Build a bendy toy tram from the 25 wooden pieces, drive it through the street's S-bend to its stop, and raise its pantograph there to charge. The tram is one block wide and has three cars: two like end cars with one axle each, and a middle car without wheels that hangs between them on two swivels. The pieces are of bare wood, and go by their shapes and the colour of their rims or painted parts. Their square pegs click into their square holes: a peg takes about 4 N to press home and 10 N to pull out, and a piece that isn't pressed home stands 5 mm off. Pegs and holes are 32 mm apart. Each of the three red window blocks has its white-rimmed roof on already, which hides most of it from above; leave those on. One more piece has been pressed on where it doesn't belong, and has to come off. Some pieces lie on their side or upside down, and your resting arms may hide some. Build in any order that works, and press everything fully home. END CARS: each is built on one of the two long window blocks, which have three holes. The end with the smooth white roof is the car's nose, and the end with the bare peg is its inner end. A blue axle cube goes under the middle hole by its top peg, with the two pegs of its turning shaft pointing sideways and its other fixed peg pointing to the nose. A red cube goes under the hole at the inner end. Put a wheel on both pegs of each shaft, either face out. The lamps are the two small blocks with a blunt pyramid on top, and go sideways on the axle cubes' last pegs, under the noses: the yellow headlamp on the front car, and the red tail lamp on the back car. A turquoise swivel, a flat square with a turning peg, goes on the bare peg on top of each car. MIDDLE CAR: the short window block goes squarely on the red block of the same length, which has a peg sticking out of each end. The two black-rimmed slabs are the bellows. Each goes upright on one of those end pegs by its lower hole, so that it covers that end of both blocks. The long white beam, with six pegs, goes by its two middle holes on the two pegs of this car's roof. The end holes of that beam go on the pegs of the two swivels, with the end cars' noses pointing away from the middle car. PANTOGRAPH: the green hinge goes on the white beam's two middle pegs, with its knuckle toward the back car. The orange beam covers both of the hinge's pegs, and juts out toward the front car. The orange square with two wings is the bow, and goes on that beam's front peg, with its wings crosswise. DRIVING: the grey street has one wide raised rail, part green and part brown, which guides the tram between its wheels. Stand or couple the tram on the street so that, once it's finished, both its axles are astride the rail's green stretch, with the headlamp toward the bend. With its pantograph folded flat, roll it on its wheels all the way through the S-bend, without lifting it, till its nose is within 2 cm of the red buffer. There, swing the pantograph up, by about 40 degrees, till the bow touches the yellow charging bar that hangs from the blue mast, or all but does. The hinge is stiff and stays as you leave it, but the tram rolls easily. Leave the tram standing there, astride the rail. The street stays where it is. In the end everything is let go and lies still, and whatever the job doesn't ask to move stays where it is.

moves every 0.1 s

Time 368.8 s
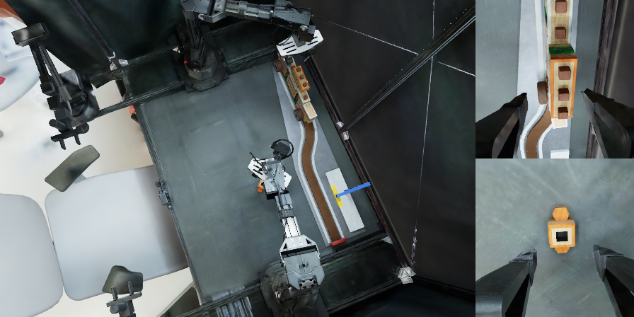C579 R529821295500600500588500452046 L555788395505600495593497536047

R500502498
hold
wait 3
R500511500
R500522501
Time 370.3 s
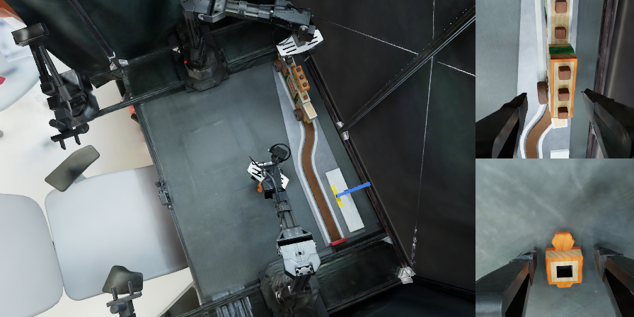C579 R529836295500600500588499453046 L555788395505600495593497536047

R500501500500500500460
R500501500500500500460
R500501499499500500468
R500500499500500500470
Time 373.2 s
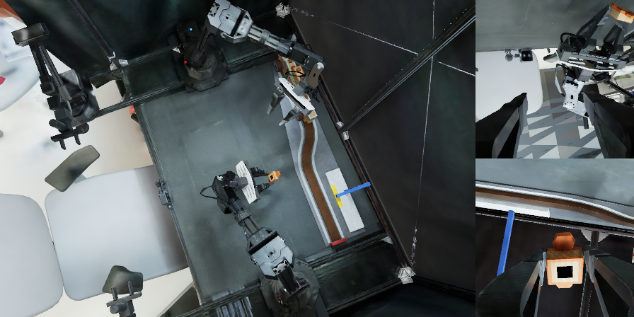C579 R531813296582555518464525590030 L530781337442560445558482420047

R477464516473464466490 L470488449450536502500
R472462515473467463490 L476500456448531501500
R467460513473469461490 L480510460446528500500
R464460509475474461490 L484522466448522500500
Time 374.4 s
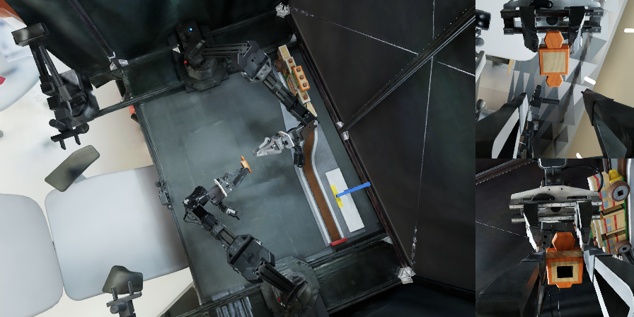C579 R509793301584504553480595525030 L515791312413499450517405473047

R500494501 L497494499
R500496501 L497495499
R500497501 L497495499
L496496500
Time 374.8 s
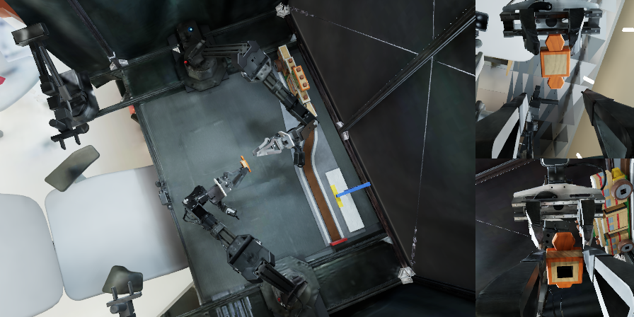C579 R509792301585503553480595525030 L514790312414498450518405474047

L497496500
L498497500
L498496500
L499498500
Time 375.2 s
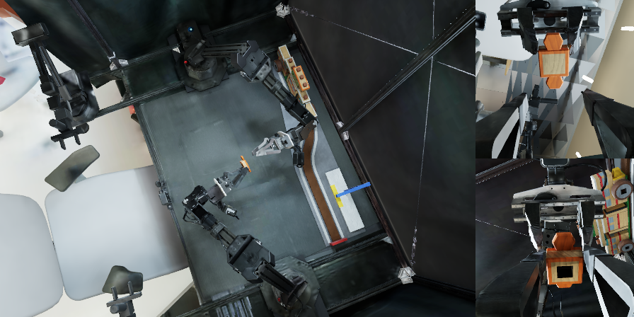C579 R509792301585503553480595525030 L514789312414497450518405475047

hold
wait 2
L493499496
L485498491
L478498487
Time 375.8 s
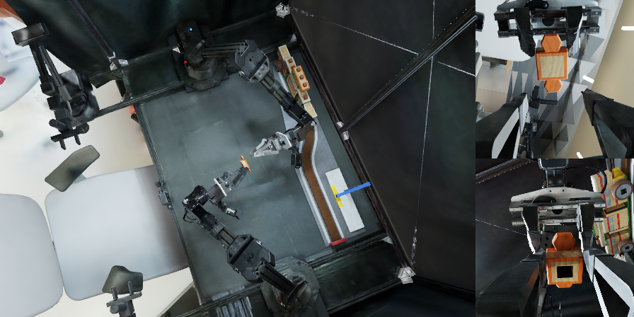C579 R509792301585503553480595525030 L511789310414497450517405475047

L476499484500499500500
L480500486
L484501489
L492501494
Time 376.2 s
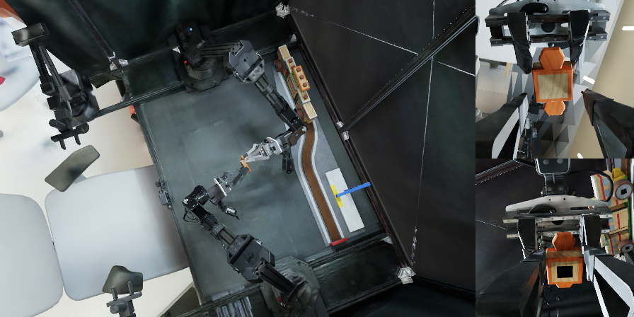C579 R509792301585503553480595525030 L504788306414497450517405476047

L497501497
hold
hold
L501501500500500500460
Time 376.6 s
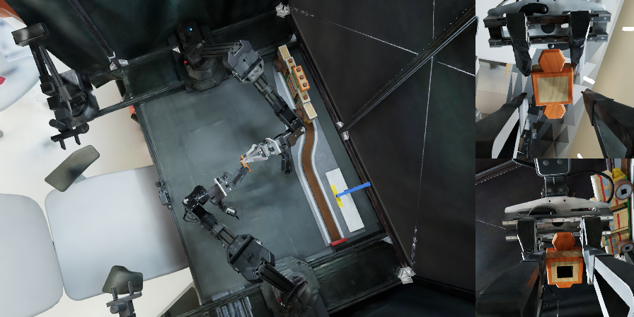C579 R509792301585503553480595525030 L503788305414497450517405476040

L501501500500500500460
L501501500500500500467
L501501499500499500470
L501501500500499500470
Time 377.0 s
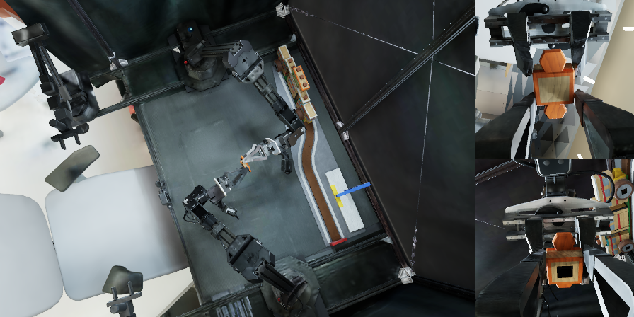C579 R509792301585503553480595525030 L503788305414497450517405476031

L501501499500499500470
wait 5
R499500500500500500517
R500500500500500500517
R499500500501500500515
hold
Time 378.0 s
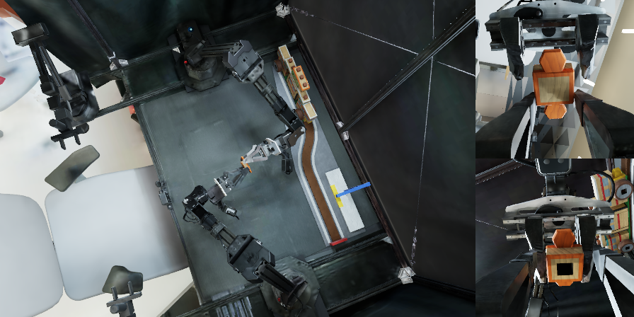C579 R509792301585503553480595526046 L503789305414497448517405476031

hold
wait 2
R492500494 L517499510505497499490
R484500489 L532500519511494498490
R483499484498500504500 L553498531517489496490
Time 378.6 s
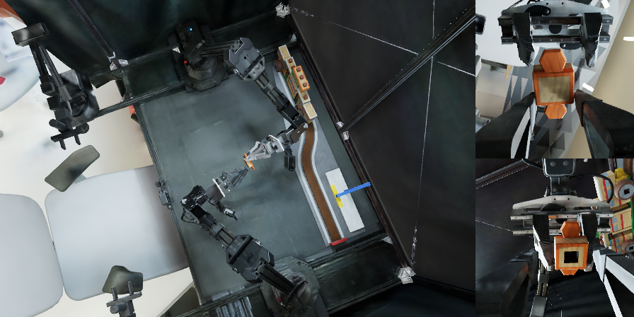C579 R508791299585503552480594527046 L508789309416502446518407468031

R485497480496500508500 L567497539521485495490
R498492472495501517500 L570497545523482495490
R510486466494502526500 L568498548524481496490
R520487456492503535500 L562500553527481495490
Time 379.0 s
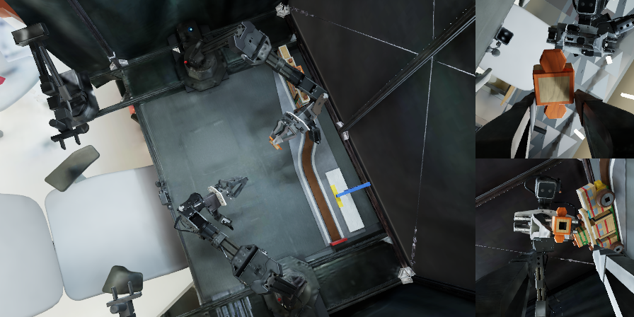C579 R508787290583525549459588524046 L532790324429523434524419446031

R524492449490503541500 L557503558530480494490
R519497445491502541500 L548507561535482489490
R514502446492501539500 L540512562539483486490
R508506454493501531500 L528513560544488480490
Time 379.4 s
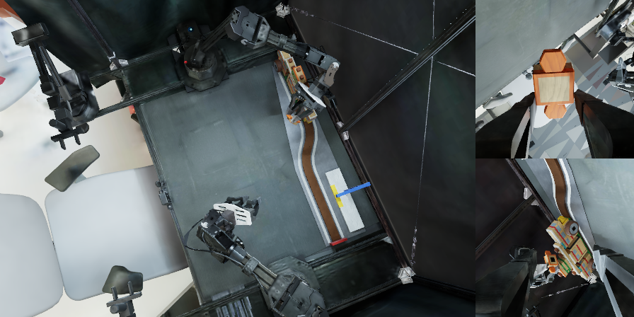C579 R515783273562566543423560520046 L547794346447559439530446422031

R503507462494500524500 L521513558547493475490
R500508477495500513500 L519505555547496471490
R498508489497499505500 L520497552545499469490
R498509495 L521489544536498472490
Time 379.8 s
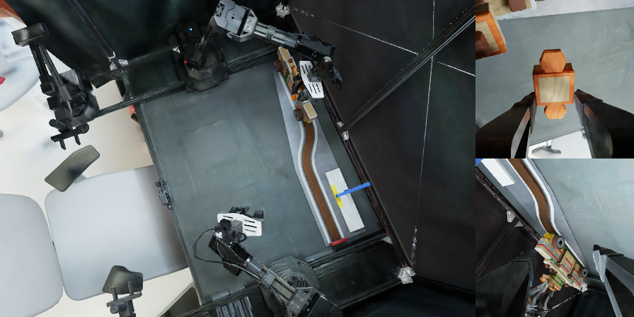C579 R516783266551576540414547519046 L553796366474595480522485403031

R498508497 L522487538528497475490
R498507497 L519493531518493482490
R497507497 L515499526511491488490
R497506498 L510503516505493494490
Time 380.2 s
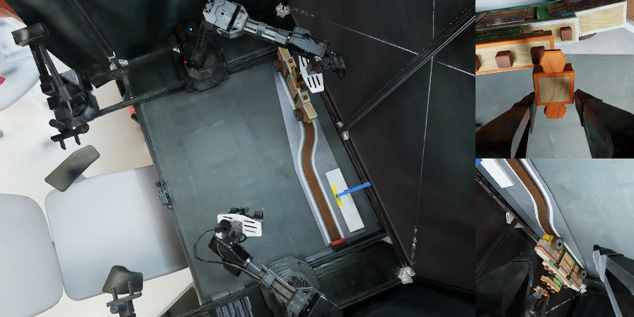C579 R516784266551576540414547518046 L558793375494600498525500403031

R498504499 L506503509503496497490
R499502499 L505503506502498498490
L505502505502498498490
L505502504502498499490
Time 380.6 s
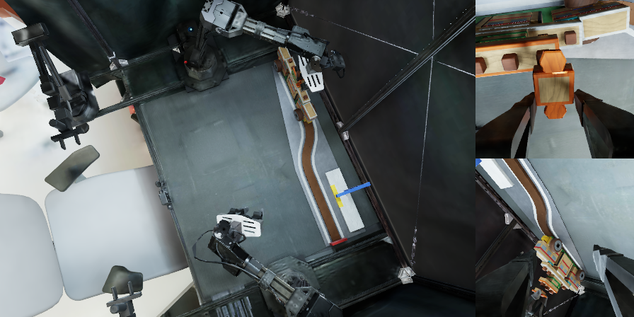C579 R515784265551577540414548518046 L558793376496600499526500404031

L505502503
L504502503
L503502501
L503502501
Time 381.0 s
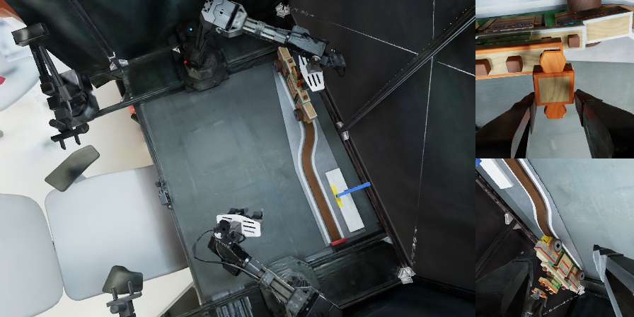C579 R515784265551576539414548518046 L559794377496600500527501404030

L502502500
L502501500
hold
hold
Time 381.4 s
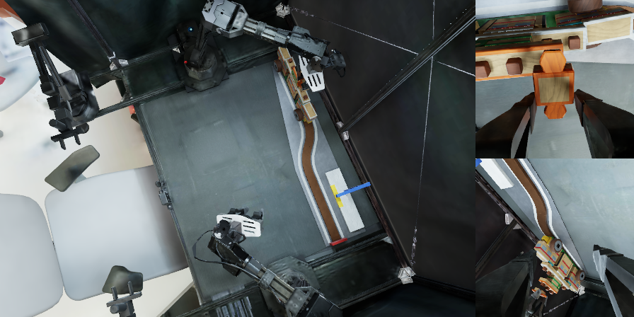C579 R515784265551576539414548518046 L559794377496600500528501404030

hold
L501502502500498499490
L502503504500496498490
L502506505500496499490
L499508504
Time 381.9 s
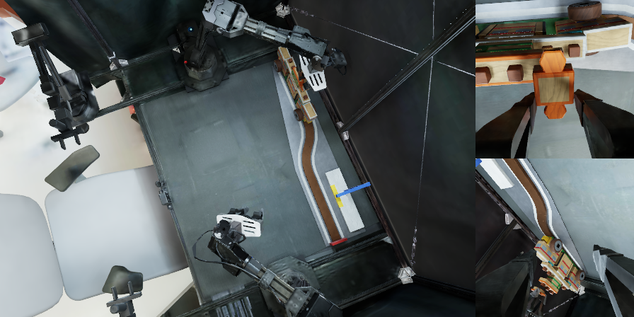C579 R515784265551576539414548518046 L561795378498600500531500405030

L497506503
L496505502
L496505502
L497506502
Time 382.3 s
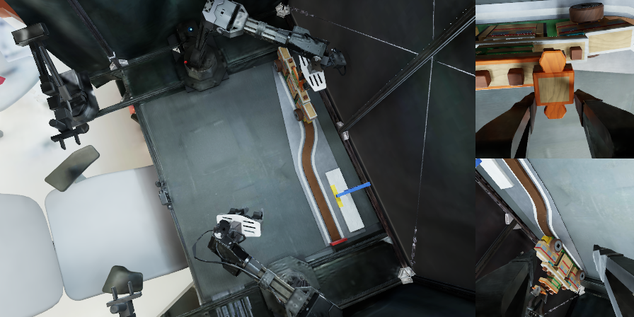C579 R515784265551576539414548518046 L561796378498600500532500405030

L497506502
L496505501
L496505501
L496504501
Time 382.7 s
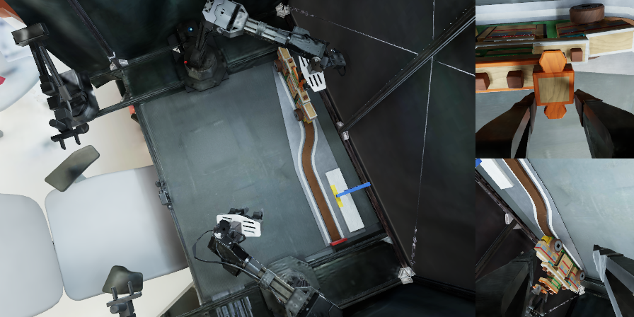C579 R515784265551576539414548518046 L561797378498600500532500405030

L496504501
L496504501
L497504501
L496504501
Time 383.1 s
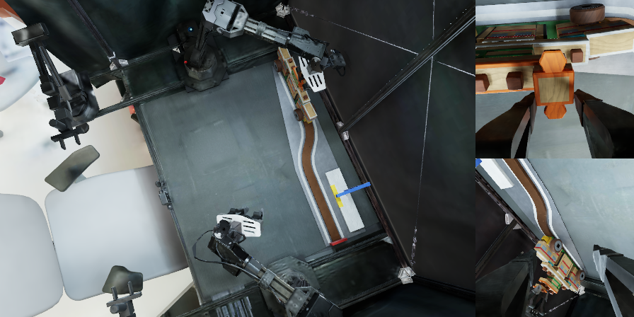C579 R515784265551576539414548518046 L561798378499600500532500405030

L496504501
L496505501
L496506501
L496509501
L495511501
L494514501501499503490
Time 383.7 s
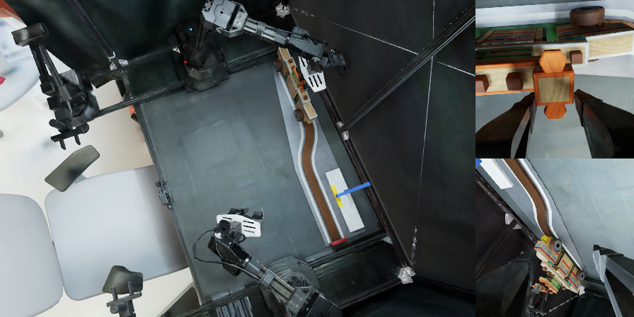C579 R515784265551576539414548518046 L562798378500600499532499405030

L494514501501500503490
L493517501501500504490
L500500500500500500490
hold
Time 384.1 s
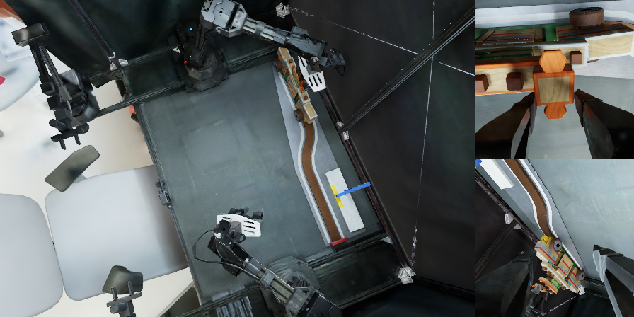C579 R515784265551576539414548518046 L562798378501600499533499405031

L499502500
hold
L499502500
R498513502495508509500 L499492500
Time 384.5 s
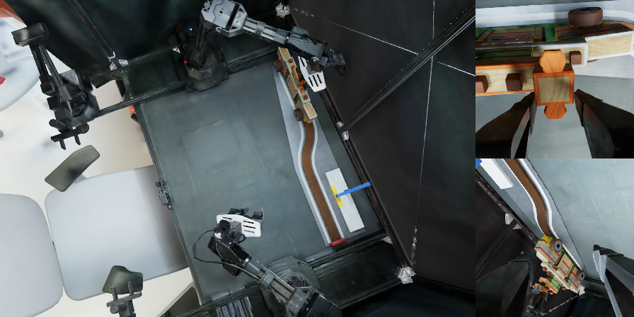C579 R515785265550578538414547518046 L562798378500600499533499405031

R496525504491516518500 L499481500
R492533513488528529500 L497479501501501501490
R488535519487535536500 L494483501501501502490
R483529528489538539500 L495496501
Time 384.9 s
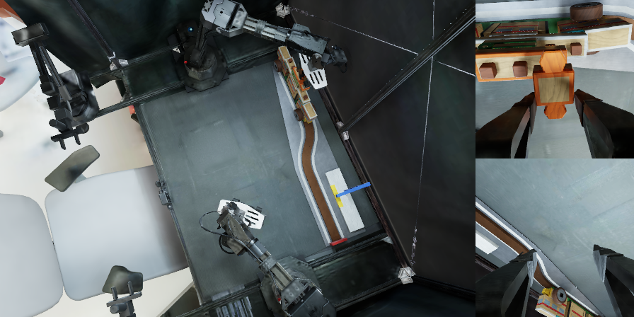C579 R513797269529595512412522542046 L561792378498600500533501405031

R481521535491540541500 L496506500
R483510546495542541500 L497507499
R486502554498544541500 L497505500
R496492564501545539500 L496502500
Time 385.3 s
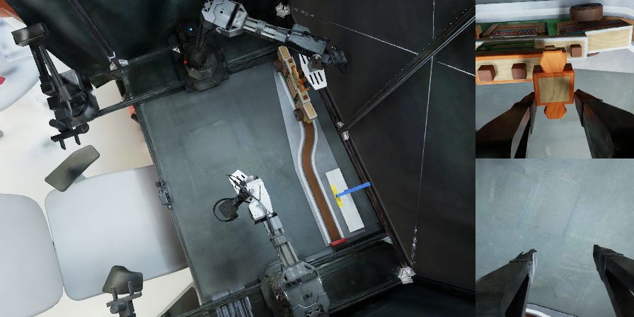C579 R509802283485599501442490581046 L561794378499600500533500405031

R504485571502546539500 L496501500
R517478574504545536500 L496501500
R526474574505543534500 L496501500
R537470571507541531500 L497500499
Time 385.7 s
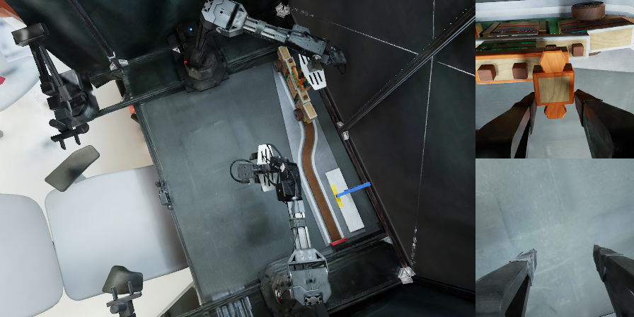C579 R515798307453586521498475597046 L560794378498600500533501405031

R544468567507539529500
R551468562507537526500
R556467557508535525500
R563468551508534523500
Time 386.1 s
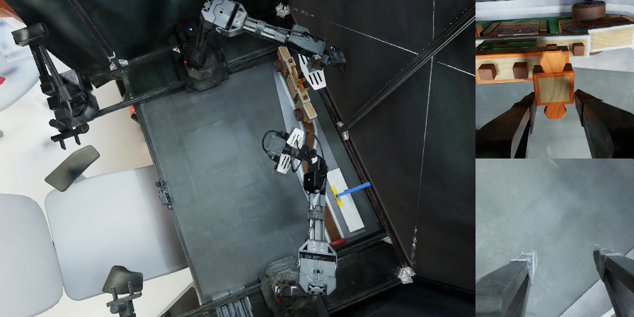C579 R533791326446568549546475585046 L560794378498600500533501405031

R567467547508533522500
R571467540508531521500
R573468535509530521500
R571469528509528518500
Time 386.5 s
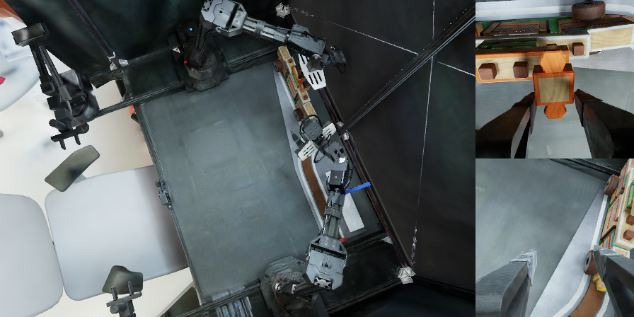C579 R556785338454552572578485561046 L560794378498600500533501405031

R568471523508525516500
R555474516507520513500
R545478511506516510500
R527481507505510506500
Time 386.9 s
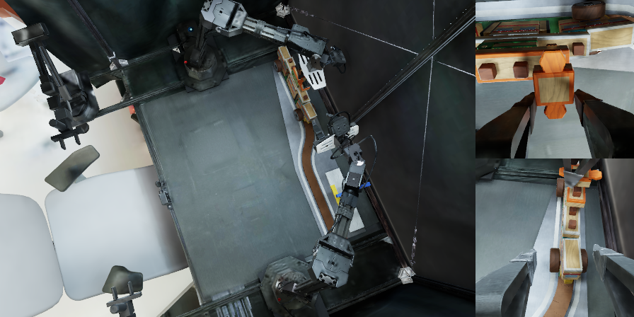C579 R573781343465543583590493542046 L560794378498600500533501405031

R515484504504505503500
R507485503503502502500
R506486503503502501500
R506486502503502501500
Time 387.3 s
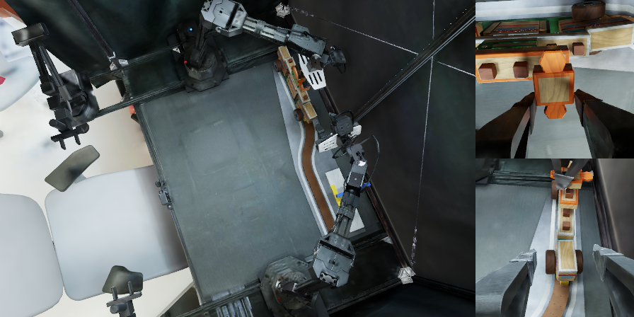C579 R574781343465542584591494541046 L560794378498600500533501405031

R506487502503502501500
R506488501503502501500
R504491500
R502493500
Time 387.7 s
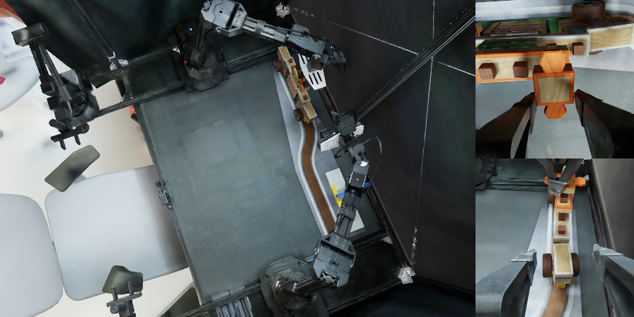C579 R576779344466540585592495539046 L560794378498600500532501405031

R499495500
R499496500
R499497500
R499498500
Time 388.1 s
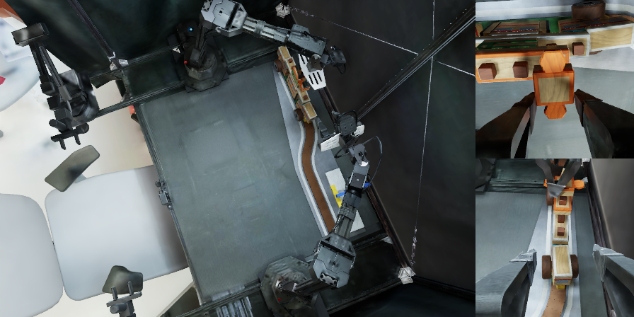C579 R576778344467539586592494539046 L560794378498600500532501405031

hold
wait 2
L500503500
L500505500499500500490
L500506499
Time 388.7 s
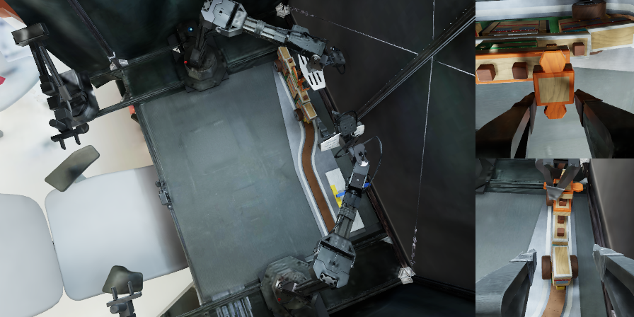C579 R576778344467539586592494539046 L560795378498600500532501405031

L500506500
L500505500
L500506501
L500505501
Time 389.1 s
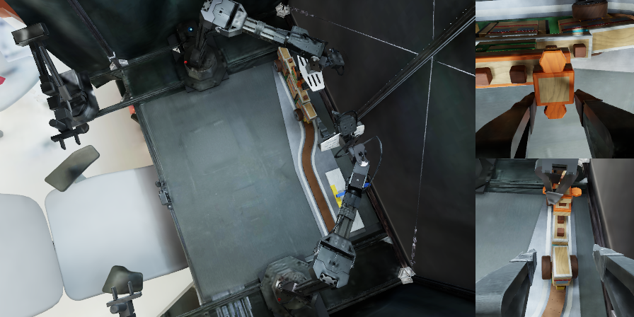C579 R576778344467539586592494539046 L560797378498600500532501405031

L501503500
L501502500
L501502500
hold
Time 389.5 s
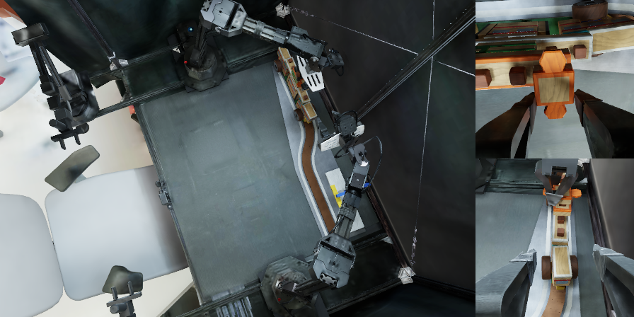C579 R576778344467539586592494539046 L560798378498600500532500405031

L501502501
L501502500
L501503500
L501503501
L500504501
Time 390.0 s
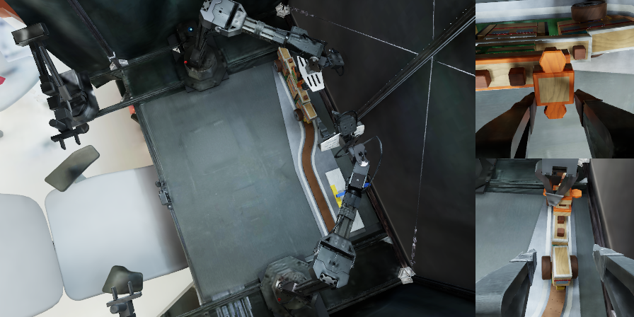C579 R576778344467539586592494539046 L560798378499600499532500405031

L500507501
L500509500
L499511500500499502490
L499513501500499503490
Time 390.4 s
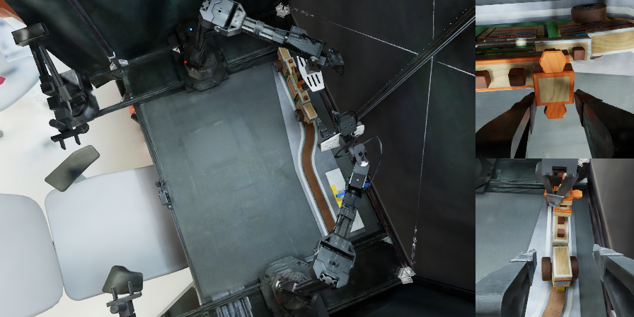C579 R576778344467539586592494539046 L560798378500600499532499405031

L498514501501499504490
L497516501501499504490
L496518501501499505490
L500500500500500500490
